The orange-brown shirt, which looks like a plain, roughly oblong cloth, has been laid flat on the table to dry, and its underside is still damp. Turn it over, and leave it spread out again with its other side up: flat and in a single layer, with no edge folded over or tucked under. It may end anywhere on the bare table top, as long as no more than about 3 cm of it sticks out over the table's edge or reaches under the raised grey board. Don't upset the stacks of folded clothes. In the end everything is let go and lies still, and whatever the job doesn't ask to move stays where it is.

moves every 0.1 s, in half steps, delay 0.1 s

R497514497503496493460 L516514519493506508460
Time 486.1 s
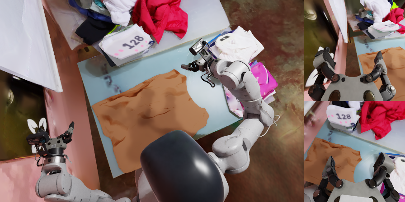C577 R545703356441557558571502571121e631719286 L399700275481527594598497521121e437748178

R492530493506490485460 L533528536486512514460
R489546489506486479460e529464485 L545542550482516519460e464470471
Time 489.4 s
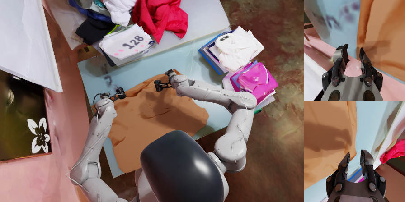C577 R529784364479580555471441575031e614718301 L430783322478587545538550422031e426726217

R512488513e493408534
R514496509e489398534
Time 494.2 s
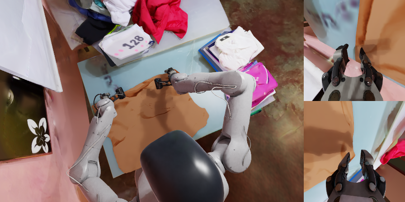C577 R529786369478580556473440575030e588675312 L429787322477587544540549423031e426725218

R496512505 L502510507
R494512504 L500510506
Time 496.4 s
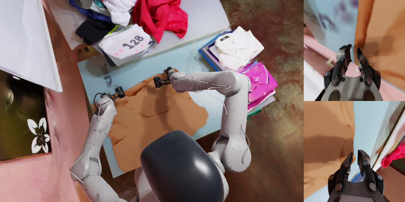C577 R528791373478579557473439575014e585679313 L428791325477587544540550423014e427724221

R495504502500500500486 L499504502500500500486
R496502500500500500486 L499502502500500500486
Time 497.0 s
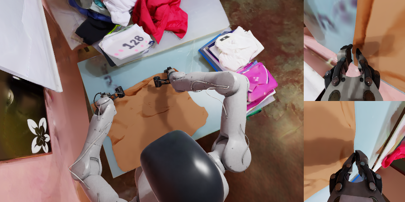C577 R528791373479579557473439574000e585680313 L427792326477587544540550423008e427724221

hold
hold
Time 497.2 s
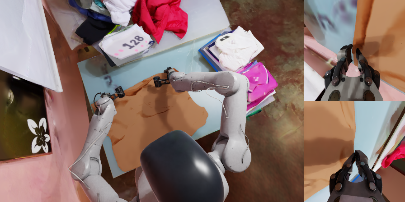C577 R527791373479579557473439574000e585680313 L427792326477587544540550423008e427724221

hold
hold
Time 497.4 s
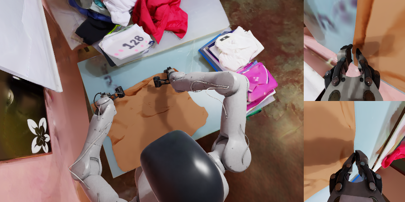C577 R527791373478579557473439574000e585680313 L427792326477587544540550423008e427724221

hold
hold
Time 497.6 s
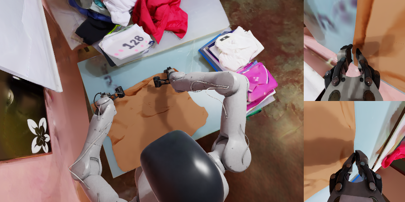C577 R527791373478579557473439574000e585680313 L427792326477587544540550423008e427724221

hold
R504490491
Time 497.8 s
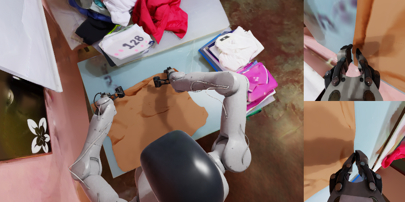C577 R527791373478579557473439574000e585680313 L427792326477587544540550423008e427724221

R507480481
R510478485502500501530
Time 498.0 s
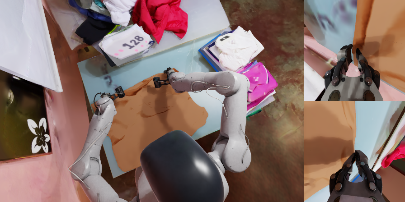C577 R527790371478579557473439575000e586679313 L427792326477587544540550423008e427724221

R511482489502500501530
R508490495500500500523
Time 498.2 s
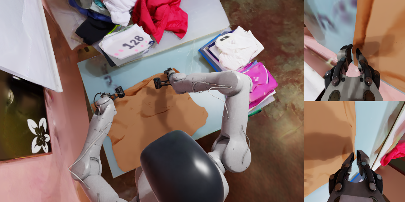C577 R528788370478579557473438574025e587677312 L427792326477587544540550423008e427724221

R504496500500502500505
R506500502
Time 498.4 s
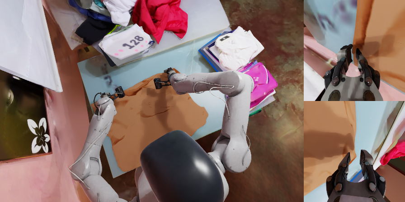C577 R528787370478579558473438574029e587677312 L427792326477587544540550423008e427724221

R504500501
hold
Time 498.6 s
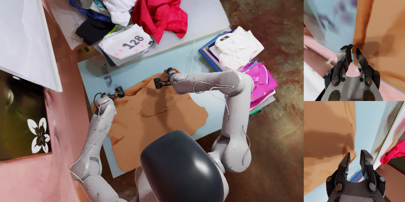C577 R528787370478579558474438574029e587677312 L427792326477587544540550423008e427724221

hold
R496500499
R493500495498498499500
R491500495
R489498496
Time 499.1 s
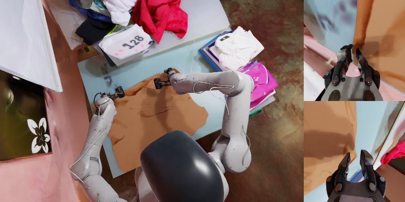C577 R528788369478579557473439575029e587677312 L427792326477587544540550423008e427724221

R485498494
R487500495498498499500
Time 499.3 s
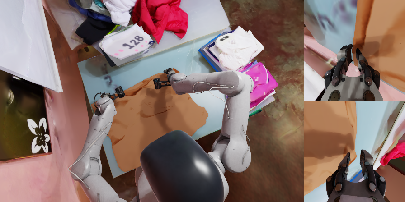C577 R527787369478579557473439575029e587676312 L427792326477587544540550423008e427724221

R492504499
R495506507
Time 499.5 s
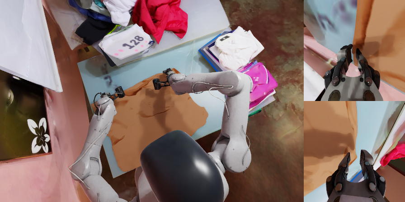C577 R526788368478580556472440575029e586677312 L427792326477587544540550423008e427724221

R495508507
R495510507
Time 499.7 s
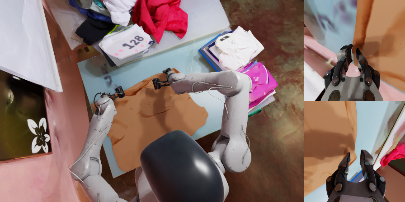C577 R526788369478580556472440575029e586677312 L427792326477587544540550423008e427724221

R493510506
R495510507
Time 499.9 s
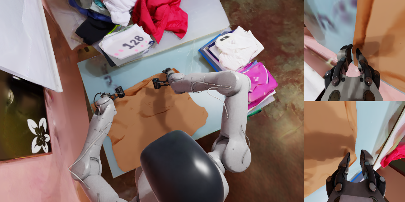C577 R526789370478580556472440575029e585678312 L427792326477587544540550423008e427724221

R493510506
R500500500
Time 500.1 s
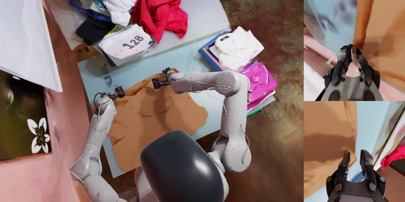C577 R525790371478580556472440575029e584679313 L427792326477587544540550423008e427724221

R500500500
hold
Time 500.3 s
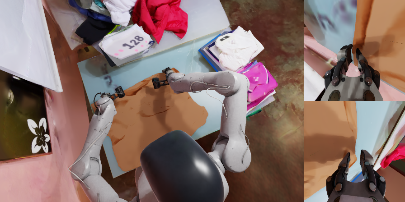C577 R525790370478580556472440575029e584679313 L427792326477587544540550423008e427724221

hold
R500502500500500500484
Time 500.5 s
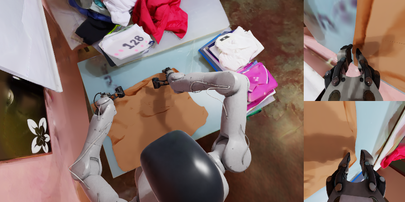C577 R525790371478580556472440575029e584679313 L427792326477587544540550423008e427724221

R500502500500500500484
R500500500500500500489
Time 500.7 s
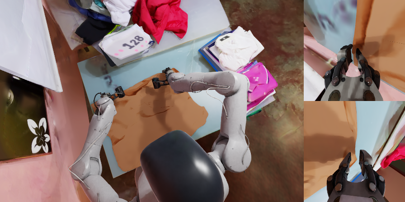C577 R525790371478580556472440575016e584679313 L427792326477587544540550423008e427724221

hold
hold
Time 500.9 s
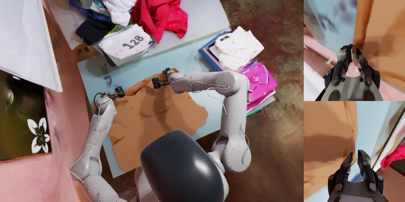C577 R525790371478580556472440575014e584679313 L427792326477587544540550423008e427724221

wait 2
R499504504
R498508506
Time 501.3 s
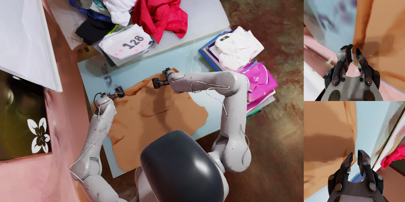C577 R525790371478580556472440575014e584679313 L427792326477587544540550423008e427724221

R498510506
R497506501500500500486
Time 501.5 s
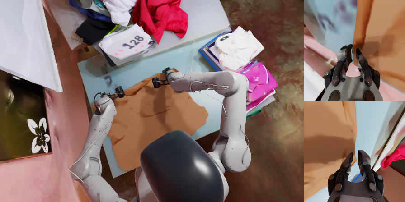C577 R525791372478580556472440575014e584680313 L427792326477587544540550423008e427724221

R498502499500500500486
R499502497500500500495
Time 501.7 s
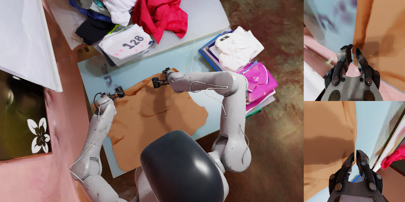C577 R525791372478580556472440575000e583680313 L427792326477587544540550423008e427724221

hold
hold
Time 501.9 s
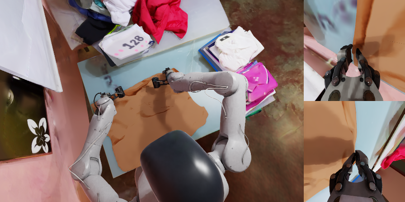C577 R525791372478580556472440575000e583680313 L427792326477587544540550423008e427724221

hold
hold
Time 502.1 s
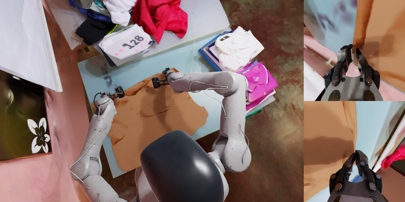C577 R525791372478580556472440575000e583680313 L427792326477587544540550423008e427724221

hold
hold
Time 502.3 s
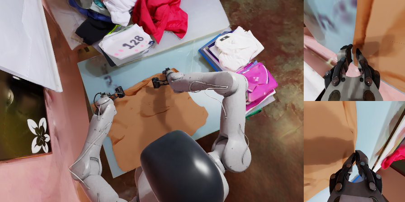C577 R525791371478580556472440575000e583680313 L427792326477587544540550423008e427724221

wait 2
R503490493
R508480486
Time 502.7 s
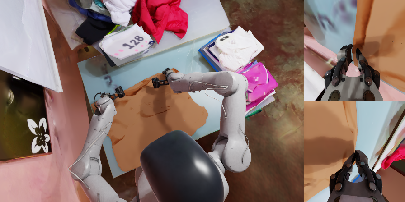C577 R525791370478580556472440575000e584679313 L427792326477587544540550423008e427724221

R504482495496500499530
R498490506491502496530
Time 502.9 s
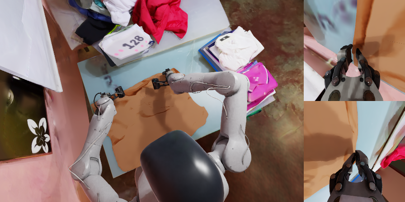C577 R525789369478581555471441576007e584678313 L427792326477587544540550423008e427724221

R493492512491502496523
R486490514493500497505
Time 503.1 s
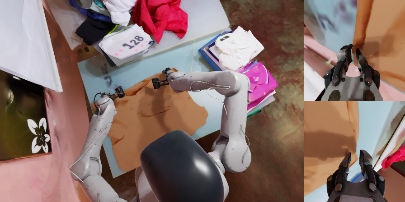C577 R525789370480583552471445578029e584678312 L427792326477587544540550423008e427724221

R489492513493500497500
R487492512491500496500
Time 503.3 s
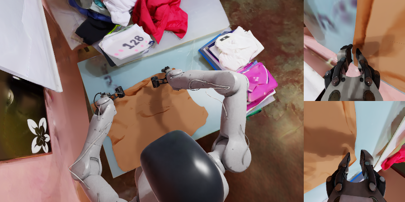C577 R524788371481585549470447580029e583677312 L427792326477587544540550423008e427724221

R492496510494500498500
R495496507
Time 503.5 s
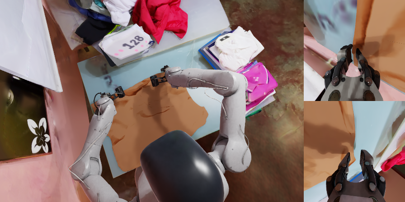C577 R523788372482586547469450581029e582677312 L427792326477587544540550423008e427724221

hold
hold
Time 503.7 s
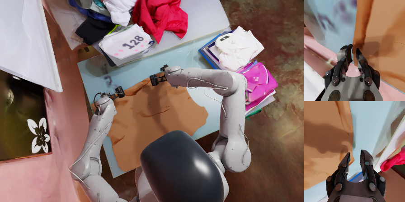C577 R523788372482586547469450581029e581677312 L427792326477587544540550423008e427724221

hold
R501496498
R501492496
R503488497
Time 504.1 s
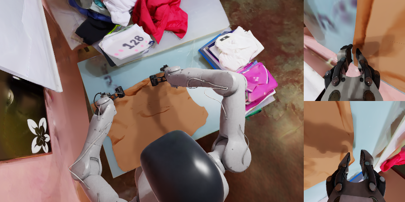C577 R522787371482586547469450581029e582677312 L427792326477587544540550423008e427724221

R507486498
R506496502
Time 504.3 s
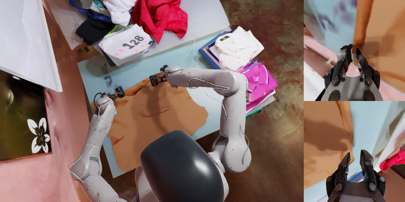C577 R522786371482586547469450581029e582676312 L427792326477587544540550423008e427724221

R504506506
R502512507
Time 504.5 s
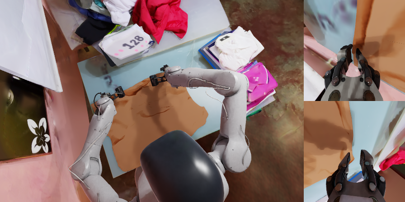C577 R523786371482586547470450581029e582676312 L427792326477587544540550423008e427724221

R500512506
R498512506
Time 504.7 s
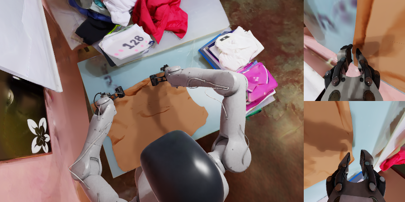C577 R523787372482586547470450581029e582677312 L427792326477587544540550423008e427724221

R498510506
R498510506
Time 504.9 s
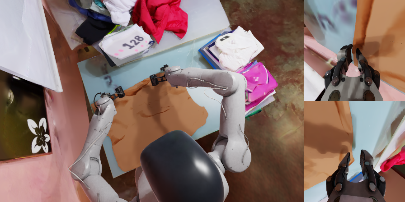C577 R523789372482586547470450581029e581678313 L427792326477587544540550423008e427724221

R497510507
R495510507
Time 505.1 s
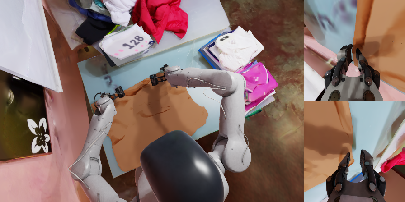C577 R522790373482586547470450581029e580679313 L427792326477587544540550423008e427724221

R496510505
R496512505
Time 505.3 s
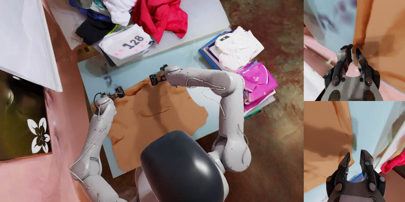C577 R522790374482586547470449581029e580680313 L427792326477587544540550423008e427724221

R500500500
R500500500
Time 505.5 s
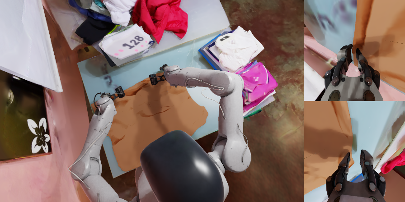C577 R522790374482586547470449581029e579680313 L427792326477587544540550423008e427724221

hold
hold
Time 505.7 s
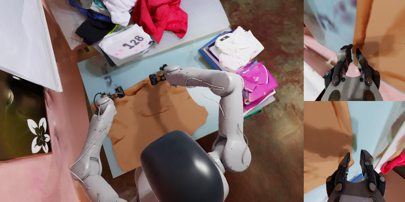C577 R522790374482586547469449581029e579680313 L427792326477587544540550423008e427724221

hold
R502502501500500500484
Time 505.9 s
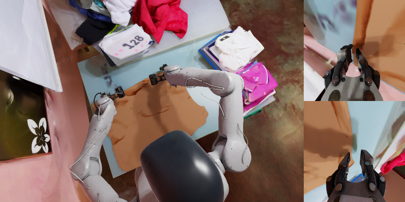C577 R522790374482586547469450581029e579680313 L427792326477587544540550423008e427724221

R502502501500500500484
R502500501500500500489
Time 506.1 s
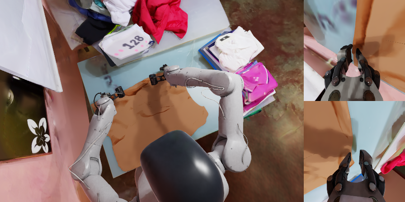C577 R522791374482586547469450581016e579680313 L427792326477587544540550423008e427724221

hold
hold
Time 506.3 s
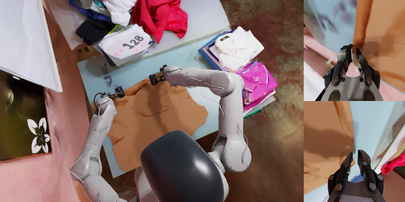C577 R522791374482587547469450581014e579680313 L427792326477587544540550423008e427724221

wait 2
R500504504
R498508506
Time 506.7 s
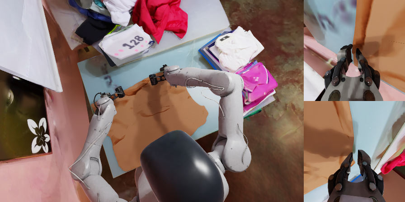C577 R522791374482586547470450581014e579680313 L427792326477587544540550423008e427724221

R499508504500500500486
R498504499500500500486
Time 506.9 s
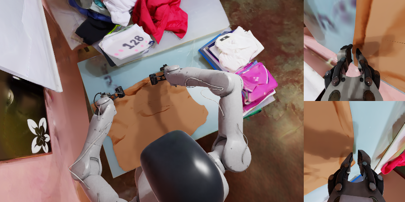C577 R522792375482586547470450581009e579681313 L427792326477587544540550423008e427724221

R498502499500500500492
R498500499500500500492
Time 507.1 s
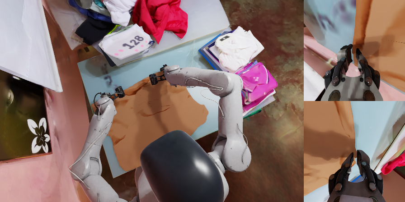C577 R522792375482586547470450581009e579681313 L427792326477587544540550423008e427724221

R498500499500500500492
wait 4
R508488486499500502505 L511486487501502503505
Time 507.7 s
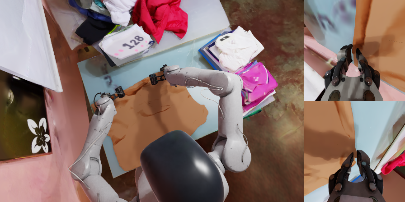C577 R522792375482586547470450581009e579681313 L427792326477587544540550423008e427724221

R517474472500498506500 L522470476
R530460467499498508500 L533458470502504501500
